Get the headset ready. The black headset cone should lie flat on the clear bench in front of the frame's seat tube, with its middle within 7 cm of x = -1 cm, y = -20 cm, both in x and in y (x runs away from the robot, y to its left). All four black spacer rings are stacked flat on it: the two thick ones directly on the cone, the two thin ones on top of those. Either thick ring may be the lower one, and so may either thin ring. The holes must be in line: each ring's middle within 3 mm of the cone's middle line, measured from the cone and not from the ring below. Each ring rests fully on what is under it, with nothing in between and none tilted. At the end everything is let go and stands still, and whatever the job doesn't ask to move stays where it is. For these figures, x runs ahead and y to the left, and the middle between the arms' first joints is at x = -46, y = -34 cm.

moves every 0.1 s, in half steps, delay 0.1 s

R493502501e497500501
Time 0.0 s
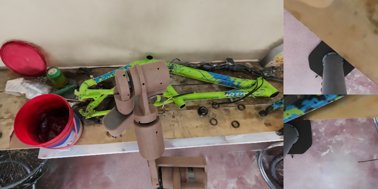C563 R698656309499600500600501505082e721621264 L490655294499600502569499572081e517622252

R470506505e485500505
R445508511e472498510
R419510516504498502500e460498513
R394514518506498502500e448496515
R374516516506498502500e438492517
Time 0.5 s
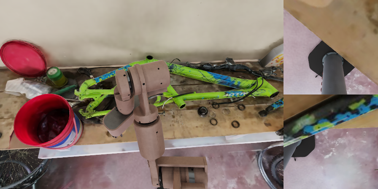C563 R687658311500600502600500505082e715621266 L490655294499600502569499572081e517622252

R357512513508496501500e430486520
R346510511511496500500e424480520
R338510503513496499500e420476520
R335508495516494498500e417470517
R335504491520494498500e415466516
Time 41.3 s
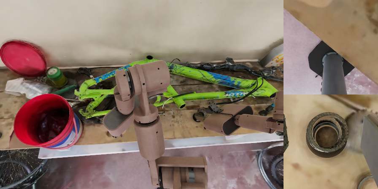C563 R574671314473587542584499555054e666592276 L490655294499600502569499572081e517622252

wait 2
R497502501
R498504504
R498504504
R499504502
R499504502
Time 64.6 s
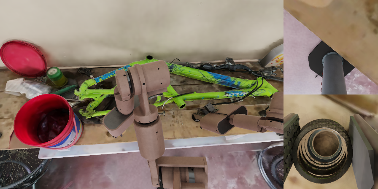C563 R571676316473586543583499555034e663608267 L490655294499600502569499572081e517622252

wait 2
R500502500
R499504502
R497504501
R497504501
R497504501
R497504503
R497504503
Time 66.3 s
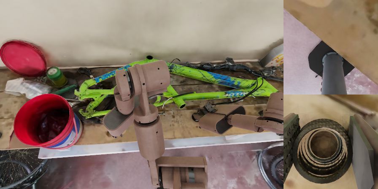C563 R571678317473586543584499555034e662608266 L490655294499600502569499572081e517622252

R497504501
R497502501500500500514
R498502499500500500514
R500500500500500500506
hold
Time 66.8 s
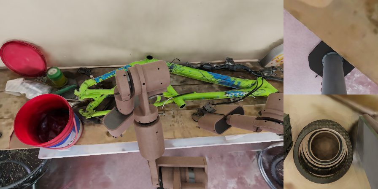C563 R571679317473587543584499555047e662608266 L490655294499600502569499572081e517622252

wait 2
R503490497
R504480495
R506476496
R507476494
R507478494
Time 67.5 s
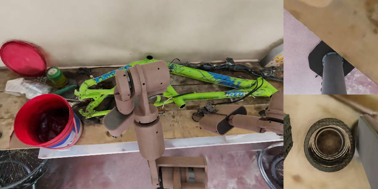C563 R571676316473586542583499555047e662607266 L490655294499600502569499572081e517622252

R507478494
R503486497
R502496501
hold
hold
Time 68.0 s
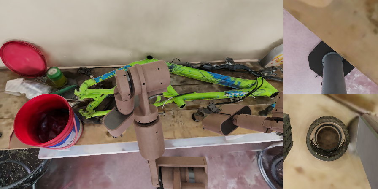C563 R572672315473586542583499555047e663607268 L490655294499600502569499572081e517622252

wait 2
R500502500
R497502501
R497504501
R497504501
R497504501
R497506501
R499506502
R499504502
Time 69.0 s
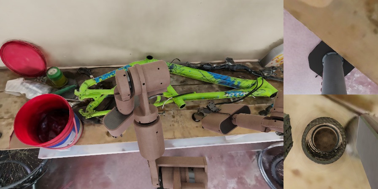C563 R572673315473587542584499555047e663607268 L490655294499600502569499572081e517622252

R497504501
R498502499500500500478
R500502500500500500478
R500502500500500500491
R500500500500500500492
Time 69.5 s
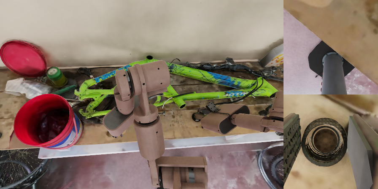C563 R572673316473587542584499555033e663607267 L490655294499600502569499572081e517622252

R500500500500500500492
R500500500500500500492
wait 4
R502492501
R503484503
R500490504
R499500502
R497504501
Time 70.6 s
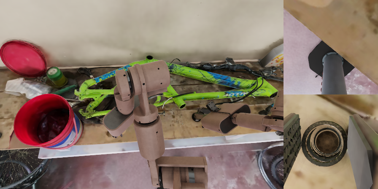C563 R572672316473586542584499555033e663606268 L490655294499600502569499572081e517622252

R497504501
R497502501
R497502501
R497504501
hold
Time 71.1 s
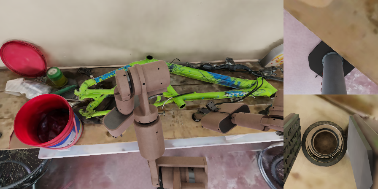C563 R572673316473587542584499555033e662606267 L490655294499600502569499572081e517622252

hold
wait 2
R497500501
R497504503
R497504501500500500514
R500502500500500500512
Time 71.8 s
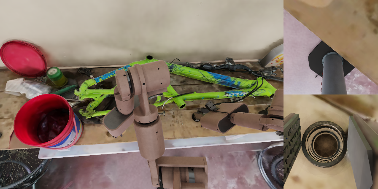C563 R571673317473587542584499555037e662606267 L490655294499600502569499572081e517622252

hold
hold
hold
hold
R502488496500500500513
R505478493500500500513
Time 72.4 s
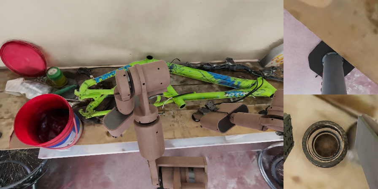C563 R571673316473586542584499555050e662606267 L490655294499600502569499572081e517622252

R506474492500500500505
R506474492
R506474492
R508474492
R508474492
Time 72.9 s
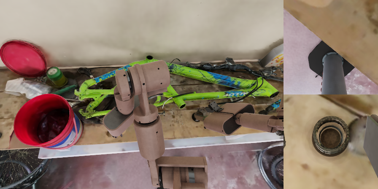C563 R572666314473586542583499555058e663605269 L490655294499600502569499572081e517622252

R506474492
R502486496
R500496500e501490507
Re502492505
hold
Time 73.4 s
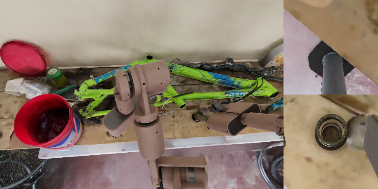C563 R573662312473587542584500555058e664603270 L490655294499600502569499572081e517622252

hold
hold
hold
hold
hold
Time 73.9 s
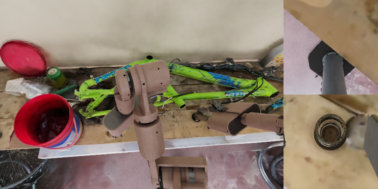C563 R573662312473587542584499555058e664603270 L490655294499600502569499572081e517622252

hold
hold
hold
hold
hold
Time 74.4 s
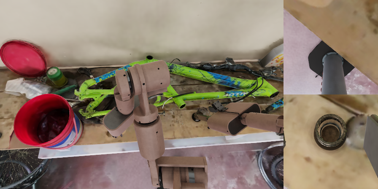C563 R573662312473587542584499555058e664603270 L490655294499600502569499572081e517622252

hold
hold
hold
hold
hold
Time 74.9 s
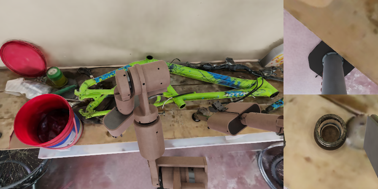C563 R573662312473587542584499555058e664603270 L490655294499600502569499572081e517622252

done
